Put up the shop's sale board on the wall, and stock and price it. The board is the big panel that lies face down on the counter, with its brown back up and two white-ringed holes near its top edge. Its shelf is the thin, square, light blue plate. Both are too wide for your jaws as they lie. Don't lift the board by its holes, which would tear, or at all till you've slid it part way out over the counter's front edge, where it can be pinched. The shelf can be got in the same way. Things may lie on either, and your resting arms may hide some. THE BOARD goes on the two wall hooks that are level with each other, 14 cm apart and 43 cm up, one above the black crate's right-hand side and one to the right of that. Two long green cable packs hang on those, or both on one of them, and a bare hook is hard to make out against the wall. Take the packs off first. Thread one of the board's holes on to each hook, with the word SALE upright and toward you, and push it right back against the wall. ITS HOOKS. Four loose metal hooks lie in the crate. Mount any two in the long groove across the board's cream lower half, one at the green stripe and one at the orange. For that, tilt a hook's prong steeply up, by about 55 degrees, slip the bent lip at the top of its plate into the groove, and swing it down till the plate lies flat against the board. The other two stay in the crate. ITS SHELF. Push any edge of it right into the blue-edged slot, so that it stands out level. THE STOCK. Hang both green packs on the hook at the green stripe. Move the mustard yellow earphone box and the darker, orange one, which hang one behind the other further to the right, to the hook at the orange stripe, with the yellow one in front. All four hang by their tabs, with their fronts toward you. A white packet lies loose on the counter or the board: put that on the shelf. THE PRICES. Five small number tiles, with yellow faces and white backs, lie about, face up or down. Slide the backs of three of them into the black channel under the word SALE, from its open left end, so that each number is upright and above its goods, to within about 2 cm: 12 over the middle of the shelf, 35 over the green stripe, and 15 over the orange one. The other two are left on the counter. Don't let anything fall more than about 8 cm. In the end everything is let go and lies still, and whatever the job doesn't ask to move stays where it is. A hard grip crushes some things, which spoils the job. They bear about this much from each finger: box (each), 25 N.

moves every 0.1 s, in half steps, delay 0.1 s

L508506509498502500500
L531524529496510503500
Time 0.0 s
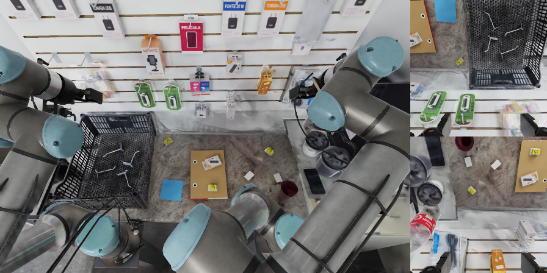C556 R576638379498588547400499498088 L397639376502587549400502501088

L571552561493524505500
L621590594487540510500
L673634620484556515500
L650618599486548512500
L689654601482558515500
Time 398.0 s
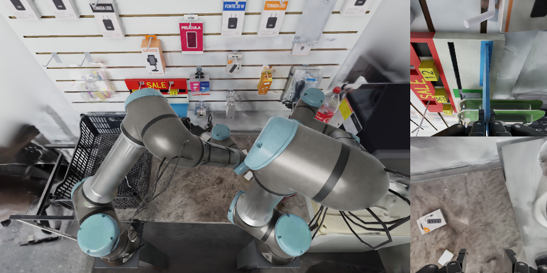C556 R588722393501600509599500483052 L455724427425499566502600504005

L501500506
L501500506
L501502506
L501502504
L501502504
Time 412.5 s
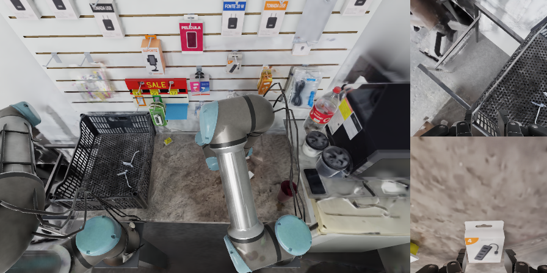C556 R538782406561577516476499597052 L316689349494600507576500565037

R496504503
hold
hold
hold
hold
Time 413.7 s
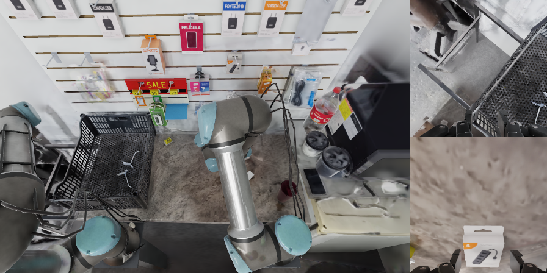C556 R538784407562577517473500596071 L316689349494600507576500565037

R531532505
R531532505
R531532505
R525526504
R519518503500500500460
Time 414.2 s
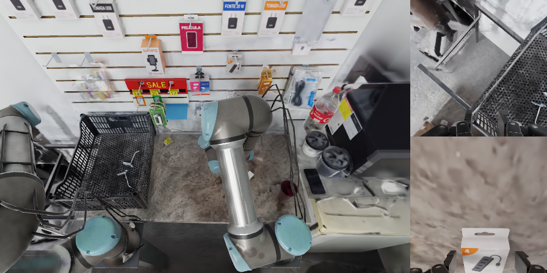C556 R543789408562577517473500596076 L316689349494600507576500565037

R512510502500500500460
R506506501500500500460
R504504501
R502502500500500500460
R500498498500502500460
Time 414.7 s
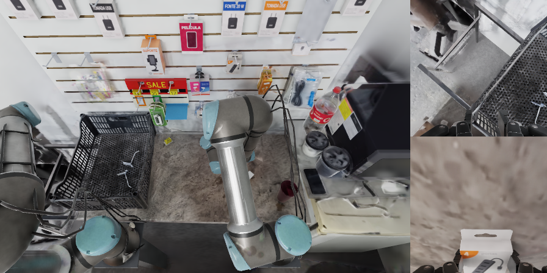C556 R544790408562577517473500596058 L316689349494600507576500565037

R500498498500502500460
R500498498500502500460
hold
hold
hold
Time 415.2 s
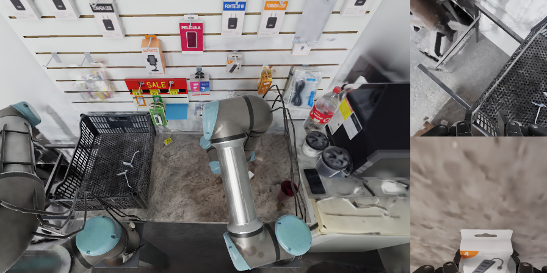C556 R545790408562577517474500597058 L316689349494600507576500565037

hold
R500488500
R500476500
R500472500
R500466500
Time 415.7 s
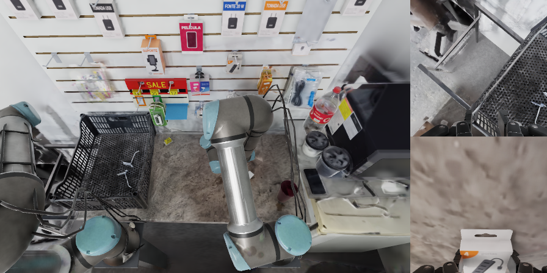C556 R545789408562577516474500597058 L316689349494600507576500565037

R500460500
R500464502
R500460502
R500458502
R500464500
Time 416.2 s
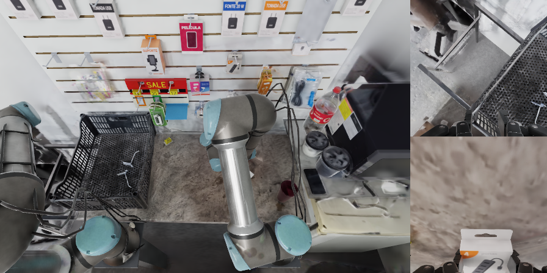C556 R544784408562577516474500597058 L316689349494600507576500565037

R500474500
R500484500
R500492500
R500496500
hold
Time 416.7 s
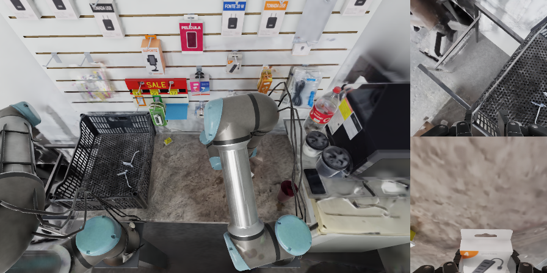C556 R544780408562577516474500597058 L316689349494600507576500565037

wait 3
R490494504500494502490
R464472514501484504490
R421440525501468508490
R372398533504448513490
R321358535507428515490
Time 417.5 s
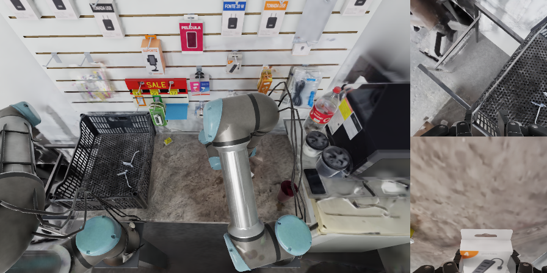C556 R541777409560578520468500595058 L316689349494600507576500565037

R280320528509410517490
R319350519508424513490
R300328502512416512490
R287312484516408510490
R329348481513426508490
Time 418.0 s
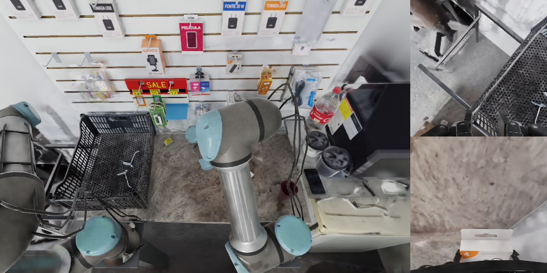C556 R513754413541580544434492575058 L316689349494600507576500565037

R316330465517418505490
R317322449519418505490
R357358454515434504490
R359356444516434501490
R377372443516442501490
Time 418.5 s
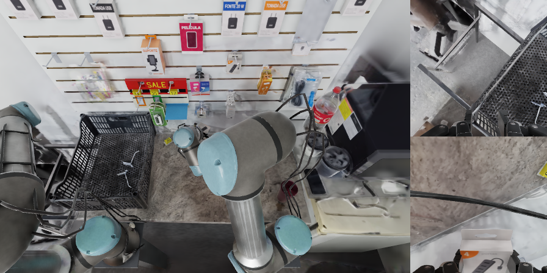C556 R486729409516577562410485541058 L316689349494600507576500565037

R401394449514452500490
R431424463512466500490
R458454476508480501490
R478476487504490499490
R489488494
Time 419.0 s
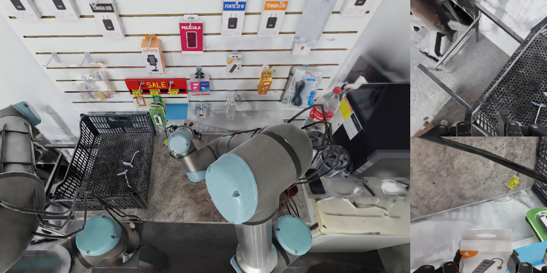C556 R472715402501572569403483519058 L316689349494600507576500565037

R495494497
hold
hold
hold
hold
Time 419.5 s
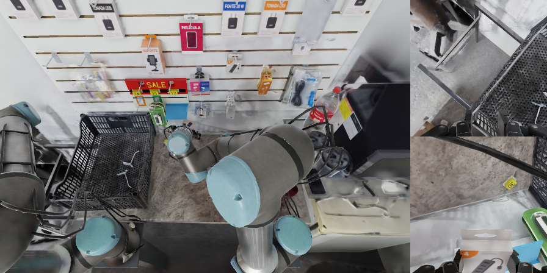C556 R471714402500572569403483518058 L316689349494600507576500565037

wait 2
R492502515500498498490
R472504551497490492490
R445508600495482485490
R422514646492474477490
R409518677489468471490
R411520678489468471490
R427520650490472475490
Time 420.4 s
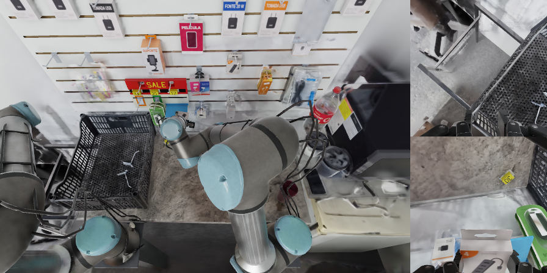C556 R463714417499574568401492508058 L316689349494600507576500565037

R452516605493480483490
R472512563496488490490
R487510532497494494490
R494508515498496498460
R499506508498498498460
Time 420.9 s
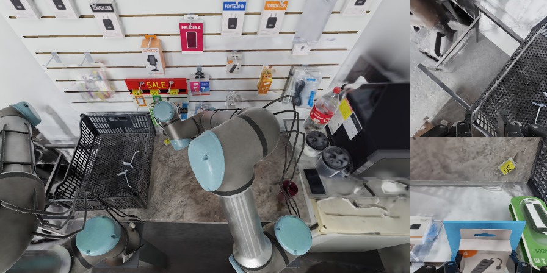C556 R455716432499576565400500498056 L316689349494600507576500565037

R501506504500500498460
R500504502
hold
hold
hold
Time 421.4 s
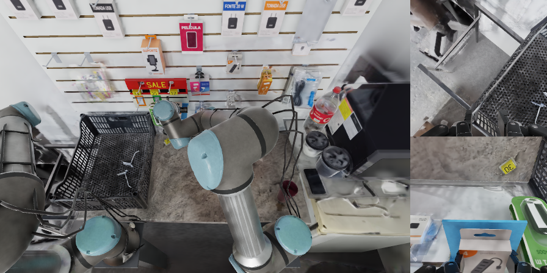C556 R455716433500576565400501498056 L316689349494600507576500565037

hold
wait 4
R501510506
R501530518
R502540524
R502536522
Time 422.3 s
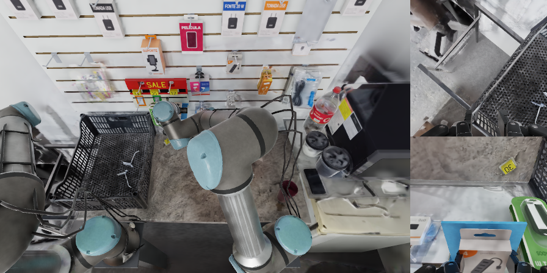C556 R455717433500576565400501498056 L316689349494600507576500565037

R503526518
R502514512
R501508508
R501504506
R501502506
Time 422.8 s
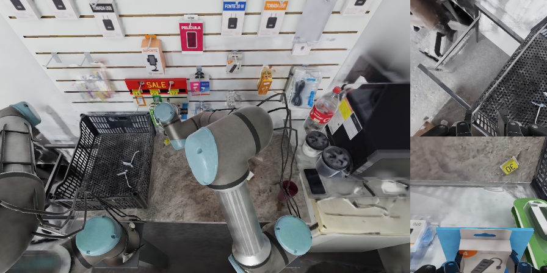C556 R455721435500576565400501498056 L316689349494600507576500565037

R501502504
hold
hold
hold
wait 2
R502500498500500500515
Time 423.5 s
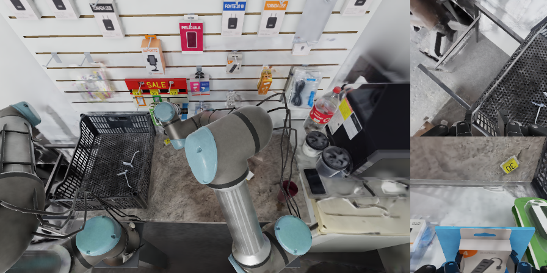C556 R455721436500576565400501498056 L316689349494600507576500565037

R502500498500500500515
R502500498500500500515
R500500498500500500515
R500500500500500500514
hold
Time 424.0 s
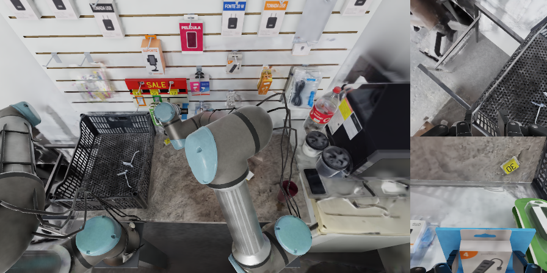C556 R455722436500576565400501498071 L316689349494600507576500565037

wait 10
R506484485
R513454457
R517442443
R514448447
R510464462
R506480477
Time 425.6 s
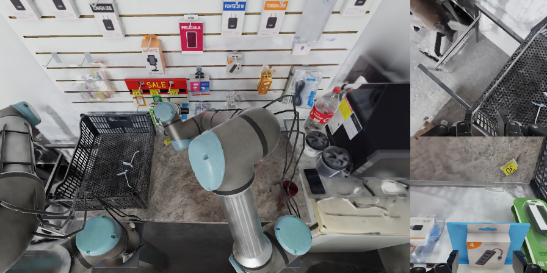C556 R457716431500576565400501498071 L316689349494600507576500565037

R504492487
R501498494
R501500496
hold
hold
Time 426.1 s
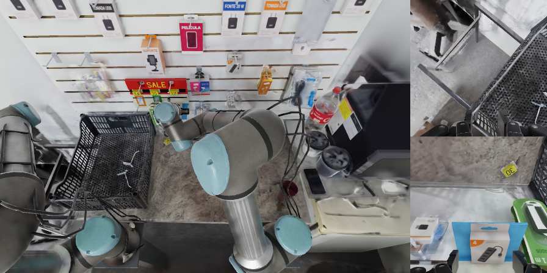C556 R457714429500576565400501498071 L316689349494600507576500565037

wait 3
R500500502500500502500
R504500501501504506500
R512498500502510514500
R524496496502518522500
R535490492503528532500
R545484489506536539500
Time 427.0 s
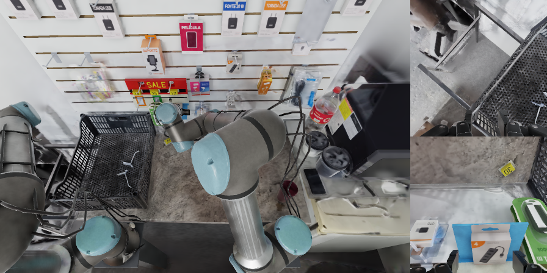C556 R459714428498575566400495503071 L316689349494600507576500565037

R552482485508544547500
R562478482509550555500
R567476477508554563500
R574472472509558569500
R578470467508560576500
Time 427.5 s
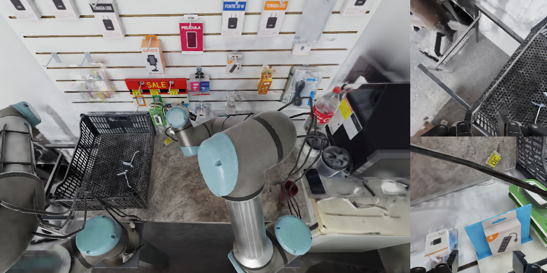C556 R466711426495572569407471524071 L316689349494600507576500565037

R583468462509562582500
R584464456510564586500
R585462452510564588500
R586460445508564590500
R584460442508562590500
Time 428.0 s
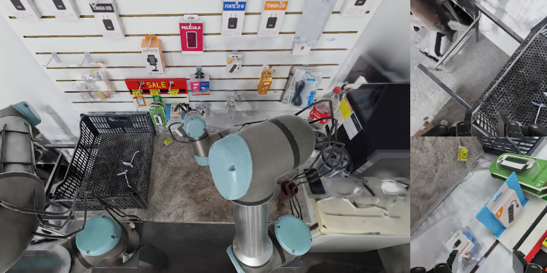C556 R480706420489564576444433549071 L316689349494600507576500565037

R583458438508560590500
R579458435508556588500
R574458433508554586500
R570460432507548582500
R564460433507544578500
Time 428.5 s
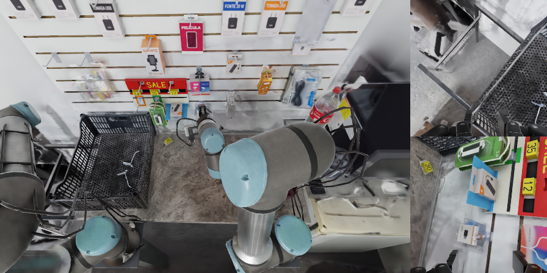C556 R490701411486556582490417555071 L316689349494600507576500565037

R558464434506540572500
R551466439505536566500
R544470444503530558500
R537474451504524550500
R528478461502520540500
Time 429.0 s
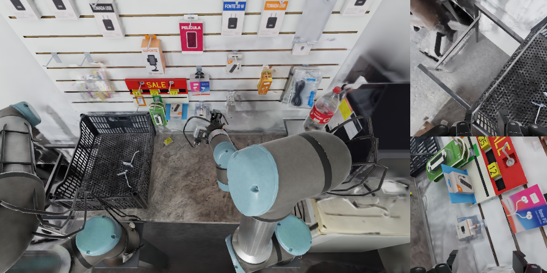C556 R499695401484547587534420550071 L316689349494600507576500565037

R522484470503514530500
R513490482501510518500
R508494489502506510500
R505496495
R504498497
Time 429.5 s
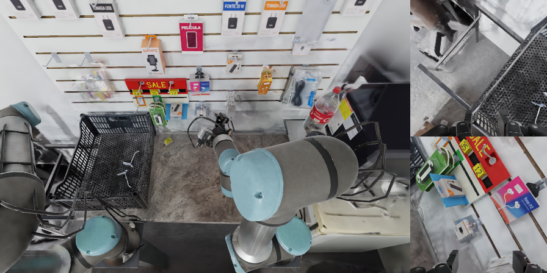C556 R501693398483545588546425547071 L316689349494600507576500565037

hold
hold
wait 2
R507498505499502504500
R522494523498508514500
R550488547497518529500
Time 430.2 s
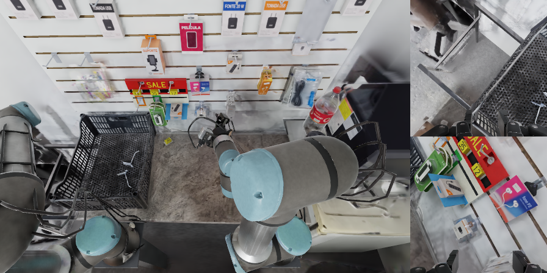C556 R502693398484544588548425546071 L316689349494600507576500565037

R583480572496530547500
R619470596496540563500
R652462611498550577500
R681454617500554589500
R705448615503558595500
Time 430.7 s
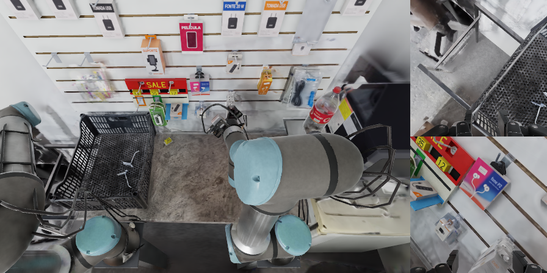C556 R515690409487542590572441538071 L316689349494600507576500565037

R717444603505558594500
R719444588508554590500
R706448568509548582500
R678456550509540569500
R637466532508530551500
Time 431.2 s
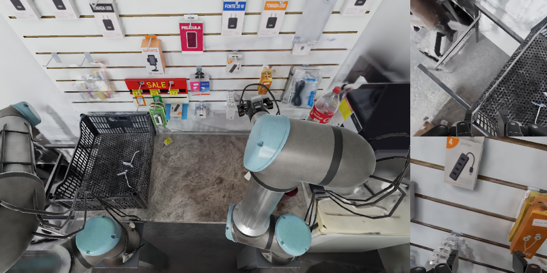C556 R546683423495536593598482512071 L316689349494600507576500565037

R590476520505520534500
R553484512503512520500
R527490506502506510500
R513494504
R507496503
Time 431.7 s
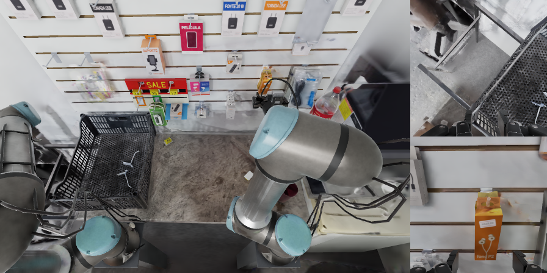C556 R560679427499533594600500501071 L316689349494600507576500565037

R502498502
hold
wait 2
R499504508500500498491
R499506518500500498491
R500508522500500498491
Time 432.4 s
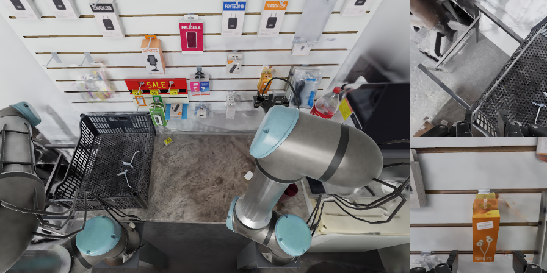C556 R560679427500533595600500500071 L316689349494600507576500565037

R498510527
R498512527498500498500
R498512527
R498510525
R498510523
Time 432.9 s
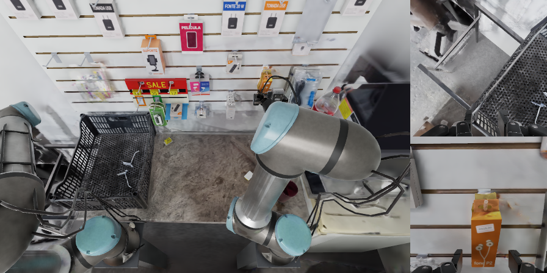C556 R560680431500533594600499500062 L316689349494600507576500565037

R499508520
R499506518
R499506518
R499504516498502498500
R498504514
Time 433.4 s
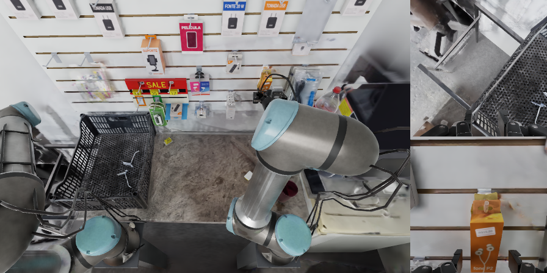C556 R561681434500533594600499500062 L316689349494600507576500565037

R498504512
R498504512
R498504511
R498504511
R497504509
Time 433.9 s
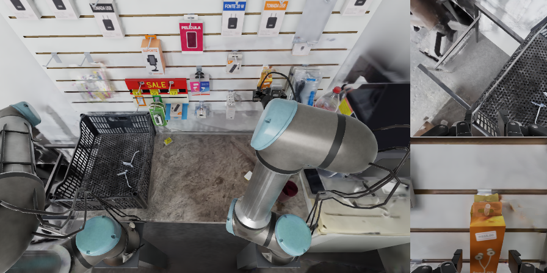C556 R560681436501534594600499499062 L316689349494600507576500565037

R497504509
R497502509
R499502508
R499502508
R499502508
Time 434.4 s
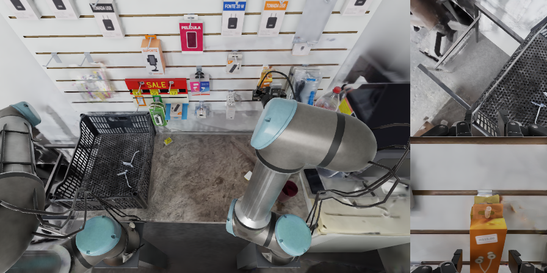C556 R560681437501534594600498499062 L316689349494600507576500565037

R497504509
R497504509
R497504509
R499504506500500500474
R499504504500500500474
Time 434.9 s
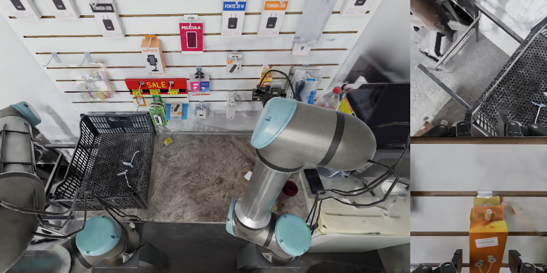C556 R560680439501534594600498499062 L316689349494600507576500565037

R498504502500500500474
hold
R498502500500500500487
hold
hold
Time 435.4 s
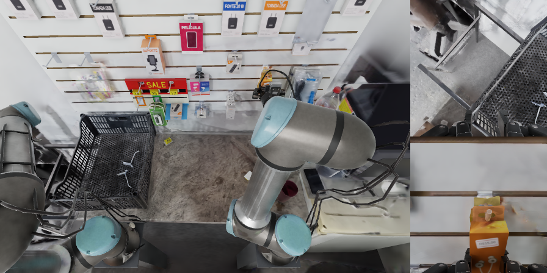C556 R560681439501534594600499499036 L316689349494600507576500565037

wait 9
R500496498
R500492498
R500492488488500500500
R501492480476500500500
R501492471464500500500
R500494465455500499500
R500490462451500498500
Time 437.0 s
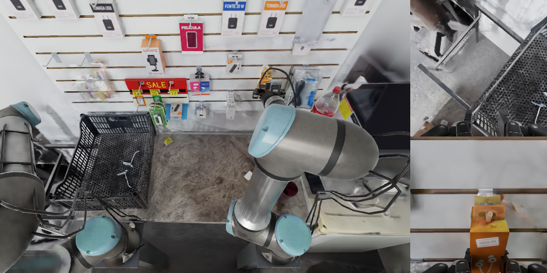C556 R560680437501544590600499499036 L316689349494600507576500565037

R500490460451500498500
R500488460449498498500
R500488460449498498500
R500486460453498499500
R500486460459500499500
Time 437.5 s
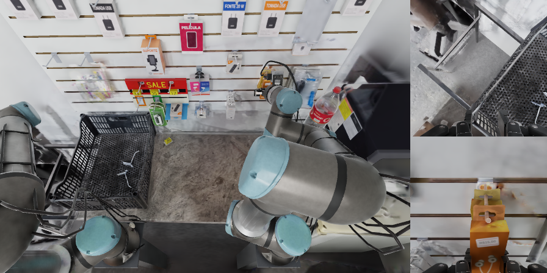C556 R560680431501564577600498500036 L316689349494600507576500565037

R498482462464500500500
R499480466467500499500
R499476468469500499500
R499472468469500499500
R499468468473500498500
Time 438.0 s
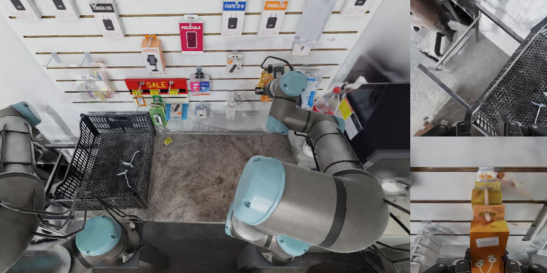C556 R560677425501579561600498500036 L316689349494600507576500565037

R499466466476500500500
R499466468482500499500
R499468472488500500500
R498470474494500499500
R498472478
